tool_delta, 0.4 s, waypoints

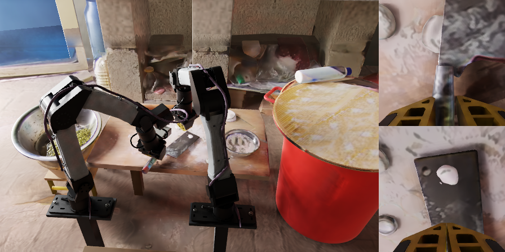R -24 771 967, -1 100 2, 72 2 -70, 0. L -128 805 843, 13 96 26, 90 0 -43, 16. Camera 839, 0 62 79, 100 1 0

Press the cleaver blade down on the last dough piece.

R501501444497499499500 L514496450502500501484
